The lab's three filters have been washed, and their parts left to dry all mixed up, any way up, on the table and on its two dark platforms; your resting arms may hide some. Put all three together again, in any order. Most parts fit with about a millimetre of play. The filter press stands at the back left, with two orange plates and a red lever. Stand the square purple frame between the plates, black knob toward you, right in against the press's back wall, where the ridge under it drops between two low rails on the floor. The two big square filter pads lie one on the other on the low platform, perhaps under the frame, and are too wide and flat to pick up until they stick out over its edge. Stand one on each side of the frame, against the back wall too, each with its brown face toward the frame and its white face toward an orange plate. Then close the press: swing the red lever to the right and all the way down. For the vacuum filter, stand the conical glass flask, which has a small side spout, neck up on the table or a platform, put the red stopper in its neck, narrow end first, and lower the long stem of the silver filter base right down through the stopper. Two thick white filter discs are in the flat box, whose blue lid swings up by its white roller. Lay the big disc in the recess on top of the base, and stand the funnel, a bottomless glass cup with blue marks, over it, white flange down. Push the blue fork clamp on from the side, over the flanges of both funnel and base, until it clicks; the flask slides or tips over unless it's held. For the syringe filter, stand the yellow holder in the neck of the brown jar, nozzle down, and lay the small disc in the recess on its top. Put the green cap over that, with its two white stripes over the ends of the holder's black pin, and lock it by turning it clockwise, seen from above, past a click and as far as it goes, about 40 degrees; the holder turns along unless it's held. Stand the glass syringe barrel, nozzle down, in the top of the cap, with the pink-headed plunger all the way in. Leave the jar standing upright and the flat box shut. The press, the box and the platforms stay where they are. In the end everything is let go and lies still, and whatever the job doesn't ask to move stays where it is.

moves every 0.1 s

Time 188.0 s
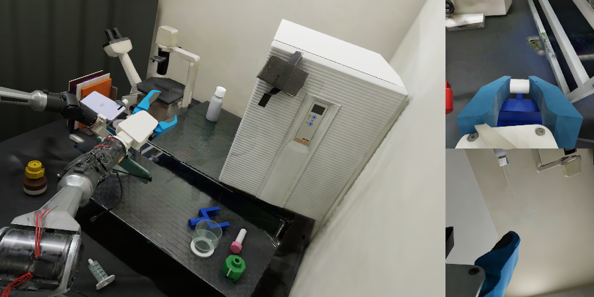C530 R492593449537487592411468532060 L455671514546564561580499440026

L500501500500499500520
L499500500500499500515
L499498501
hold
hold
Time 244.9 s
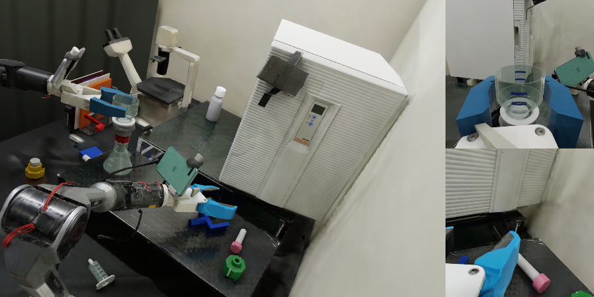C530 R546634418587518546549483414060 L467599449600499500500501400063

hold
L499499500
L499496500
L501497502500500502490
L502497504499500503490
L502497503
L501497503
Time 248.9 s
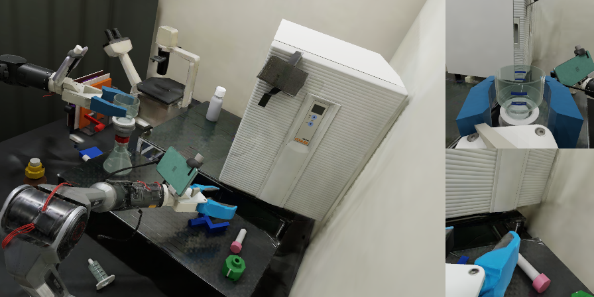C530 R546634418587518546549483414060 L468599449600502499499499400063

L500497502
L500499502
L500502502
L500504502
L500505502
L500508502
L501511502
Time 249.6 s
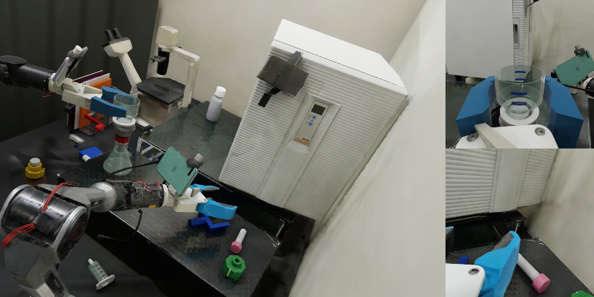C530 R546634418587518546549483414060 L468599449600501499499501400063

L501513501
L501516501
L501516501
L500515501
L500515502498500503490
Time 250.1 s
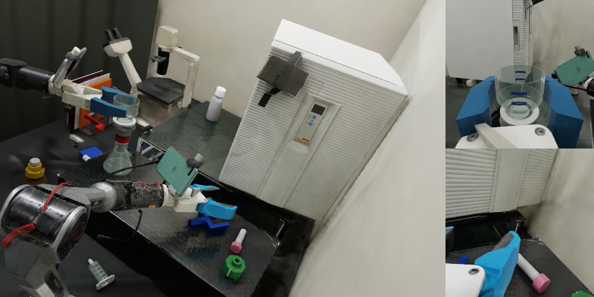C530 R546634418587518546549483414060 L468599450600499499499502400063

L501515502498500503490
L501515501498500503490
L501515501498500503490
L501515502498500503490
L501515502498500503490
L501515501498500503490
L500512501499500503490
L500509501
L500509501
L500506500499500502490
L499503500
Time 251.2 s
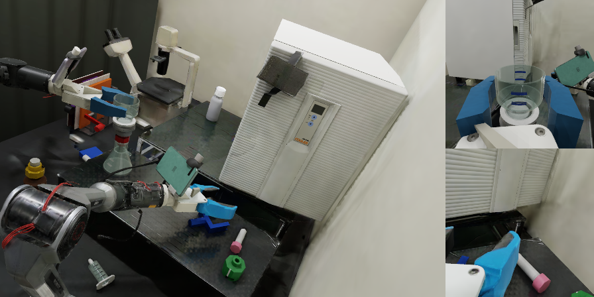C530 R546634418587518546549483414060 L468599449600500499499501400063

L499503500
L499501500500500501490
L498498500501500500490
L498497500
L500498501500500502490
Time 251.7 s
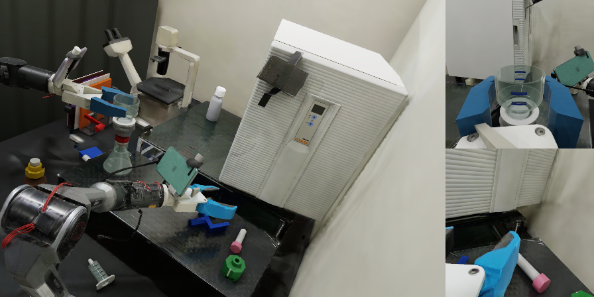C530 R546634418587518546549483414060 L468599449600501499499501400063

L501498503499500503490
L501498503
L500498502
L500498502
L500498501
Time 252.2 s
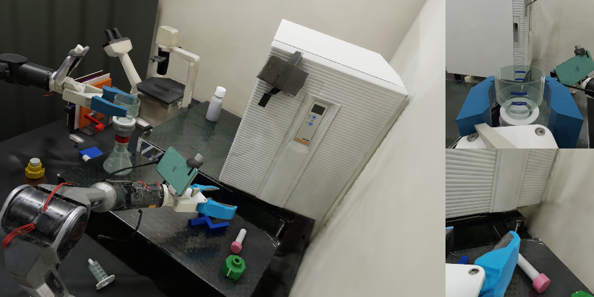C530 R546634418587518546549483414060 L468599450600503498498500400063

L500500501
L500502501
L500504501
L500506501
L500509501
L500511501
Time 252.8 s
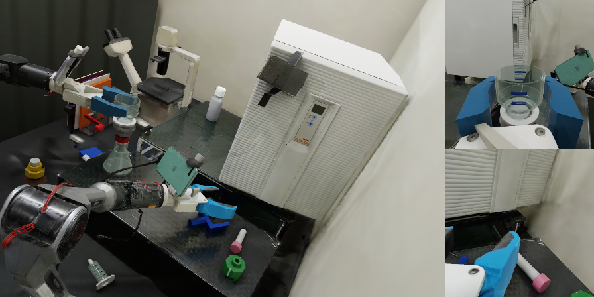C530 R546634418587518546549483414060 L468599450600502498498501400063

L500514501
L500516501
L500516501
L500515501
L500515500498500503490
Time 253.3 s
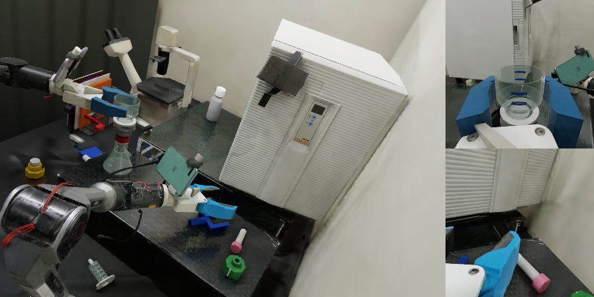C530 R546634418587518546549483414060 L468599450600500498498502400063

L500515500498500503490
L500515500498500503490
L500515501498500503490
L500515501498500503490
L500515500498500503490
L500515500498500503490
L500511501498500503490
L500508501498500503490
L500505500498500503490
L500501500
L501499501
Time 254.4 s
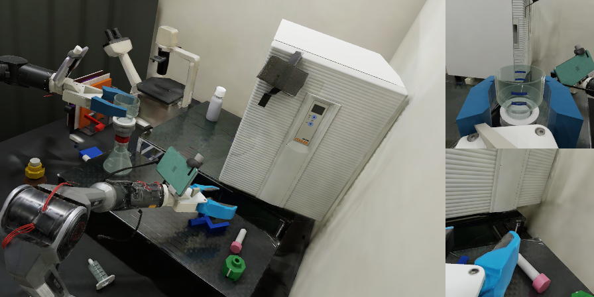C530 R546634418587518546549483414060 L468599450600502498498501400063

L501497502
L501497503
L501497504
L501499504
L500500503
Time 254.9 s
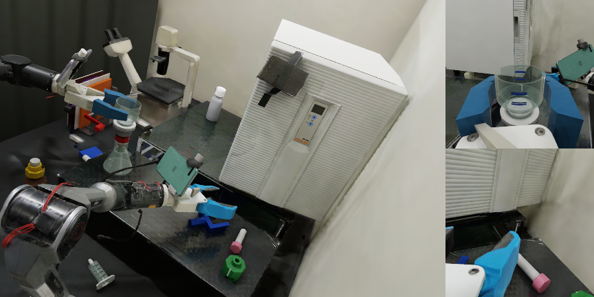C530 R546634418587518546549483414060 L469602451600506498498500400063

L498490501
L498490500
L498490500
L498490500
L498490500
L498490500
L498491500
L499491500
L499492499
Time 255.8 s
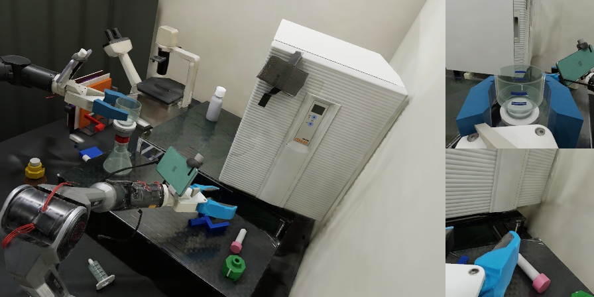C530 R546634418587518546549483414060 L469602451600506498498500400063

L499492500
L499493500
L499493500
L499494500
L499495500
L499495499
L499496499
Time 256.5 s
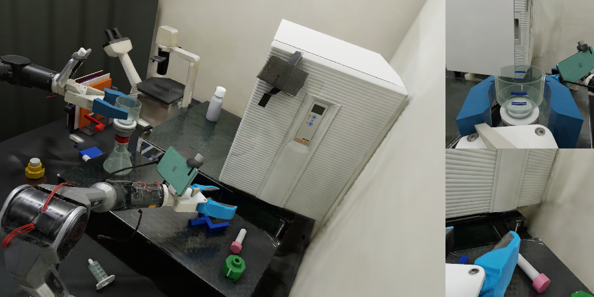C530 R546634418587518546549483414060 L469601451600505498498500400063

L499497500
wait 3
L500501499
L500503499
L500505499
L500508499
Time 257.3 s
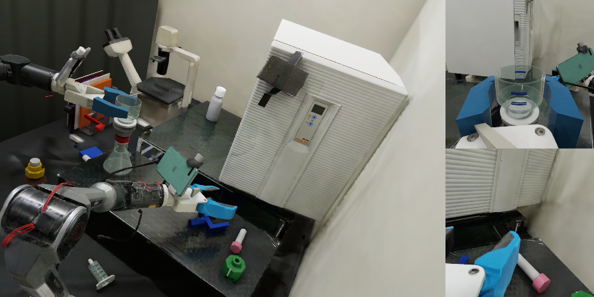C530 R546634418587518546549483414060 L469601451600504498498501400063

L500510500
L500512500
L500510499
L500508499
L500507499
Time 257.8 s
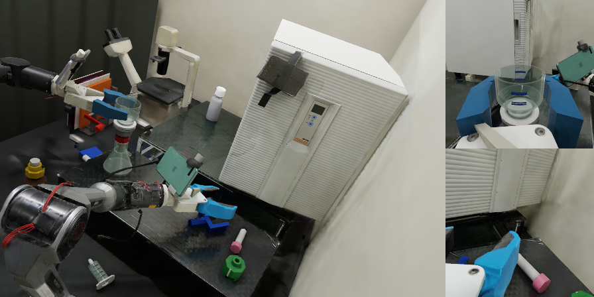C530 R546634418587518546549483414060 L469602451600503498498501400063

L500506499
L500506499
L500507499
L501506499
L501504500
L500504500
L500504500
L501503500
L500503500
L500503500
L500503500
L500503501
L500503500
L500502500
L500502501
hold
L500502500
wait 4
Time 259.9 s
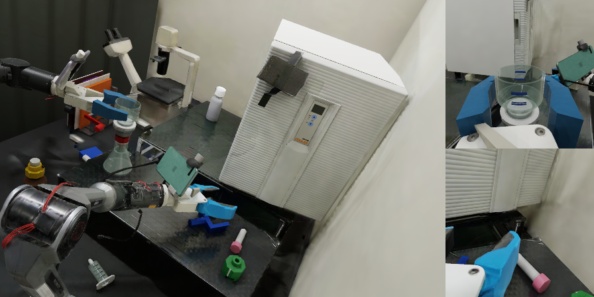C530 R546634418587518546549483414060 L469602451600503498498500400063

L500501500499500500517
L500501500499500500517
L500501500499500500514
L501498500
L501497499
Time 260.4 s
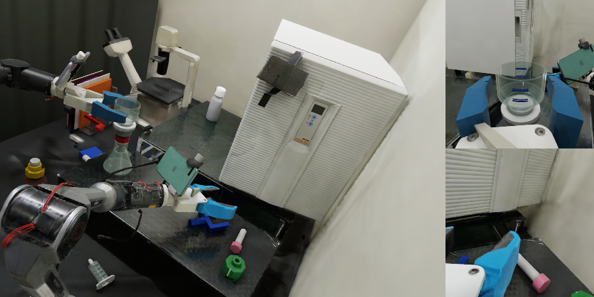C530 R546634418587518546549483414060 L468604451600504499499499400079

L501497500
L501497500
R494502497502501503500 L493497500
R488504495503502506500 L485497501
R482509488505503511535 L473497502
R480512484504504514535 L467496500
R484511485503504512521 L472496497
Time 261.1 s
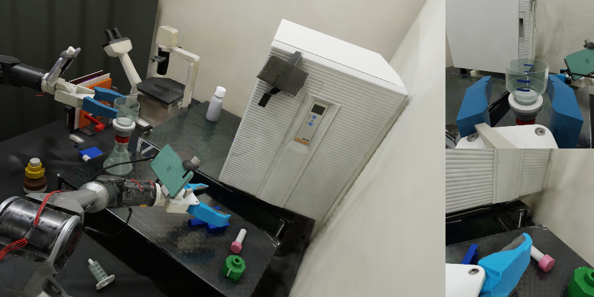C530 R540636415585526545548493413093 L461603454600504501501499400079

R489513488502503509506 L478497502
R492512493502502507500 L483498505
R494512494501502506500 L487498505
R495512495501501505500 L489498505
R496510496501501504500 L493497503
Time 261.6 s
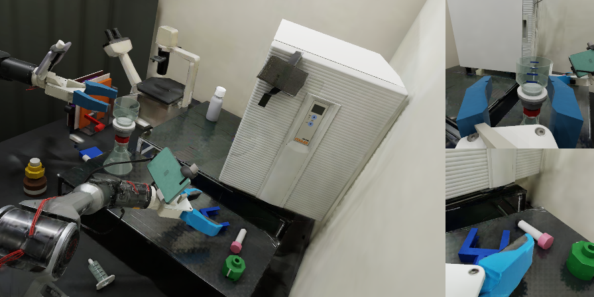C530 R537640412584533543546498411097 L454602457600503501501500400079

R499509499 L495498502
R500509501 L495499503
R501510502 L495500504
R501511504 L495500503
R502511504 L495501503
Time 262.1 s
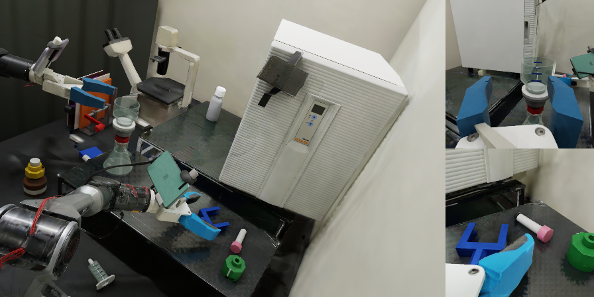C530 R537643411584534542545500411097 L451601459600503500500500400079

R502508504 L498501501
R501506504
R500505504
R499505504 L501500498
R499505504 L501500497
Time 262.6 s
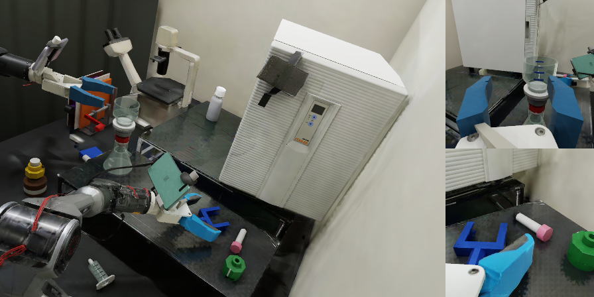C530 R538644411584534542545500410097 L451601460600503500500500400079

R499504504 L500500498
R499503504
R500502502
hold
hold
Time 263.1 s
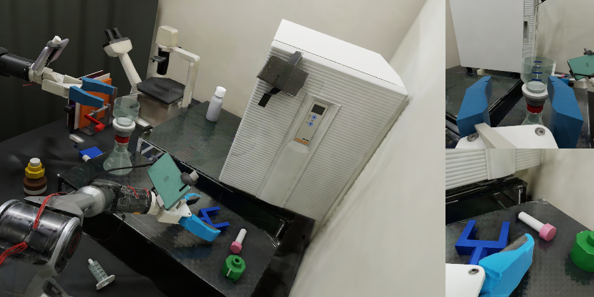C530 R538645412584534543546500411097 L451601460600503499499499400079

hold
hold
R505505503
R510511506
R511513508
R510512508500501500500
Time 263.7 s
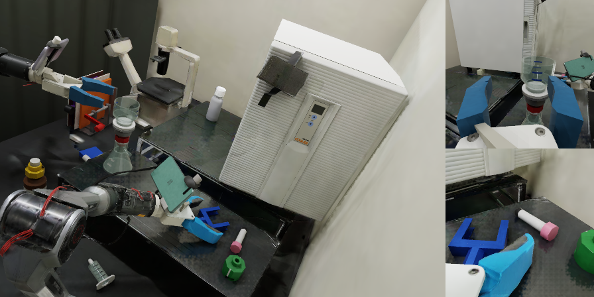C530 R541648413584535542545500411097 L451601460600503499499499400079

R507508506
R506505505
R504500503
R502497503
R501496502
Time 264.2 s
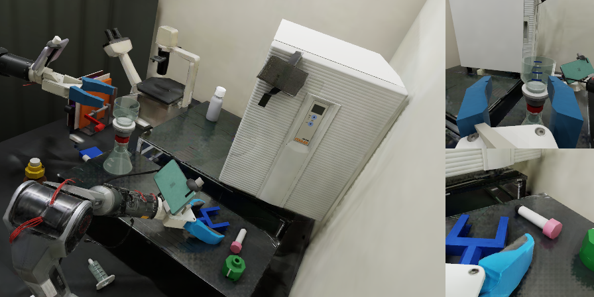C530 R542651414584535541545499411097 L451601460600503499499499400079

R501496502
R501496502
R501496502
R501496502
R501496501501500500460
R500498501501500500460
R500499500500500500460
R500499500500500500460
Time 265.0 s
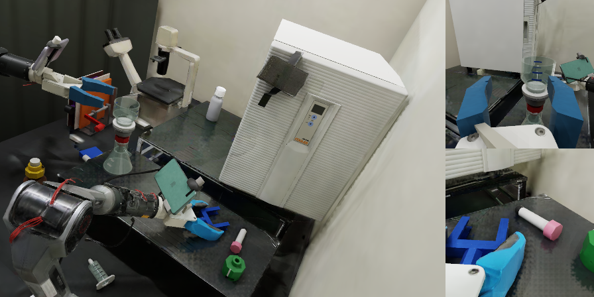C530 R543651415584535542544500410074 L451601460600503499499499400079

R500499500500500500460
R500499500500500500460
R500490500 L503506495501501498500
R500480500 L506511491501501496500
R489470510501492500490 L509522485502500491496
